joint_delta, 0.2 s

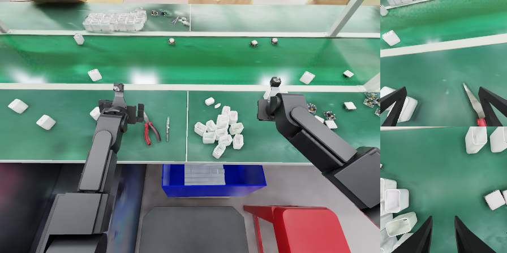R joints -21 31 40 -93 -34 -40 67, 564 -252 100, 41 -6 -91, -8 -100 2, 30. L joints 6 -9 -1 86 0 0 -36, 605 264 101, 83 8 -55, -2 -99 -16, 99. Torso joints 12. Base. Camera 216 26 621, 49 -1 -87, 0 -100 0

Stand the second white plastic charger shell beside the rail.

R539484531423564422531502 B500500500
